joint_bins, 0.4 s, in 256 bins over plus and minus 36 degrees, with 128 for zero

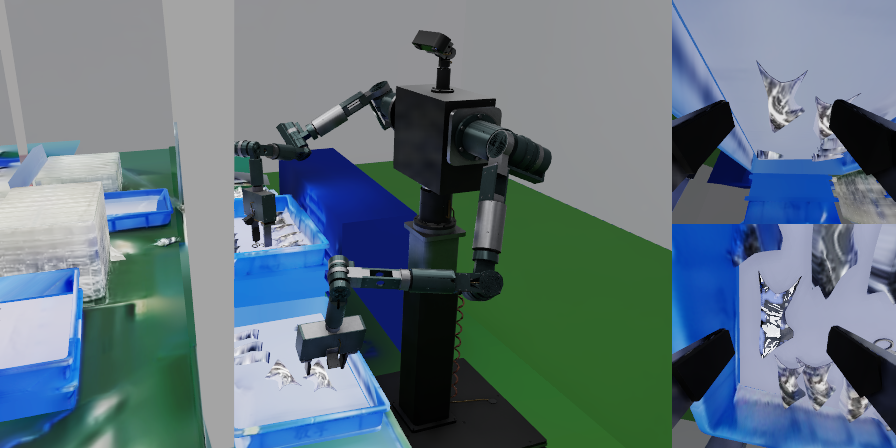R joints -31 82 41 -65 51 101 30, 531 -132 225, -1 12 -99, 19 -98 -12, 80. L joints -113 -64 112 -82 -55 89 -105, 514 411 95, -2 -42 -91, 100 -3 0, 79. Camera 947 1675 949, -32 -88 -34, -94 34 0

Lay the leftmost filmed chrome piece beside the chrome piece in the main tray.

done
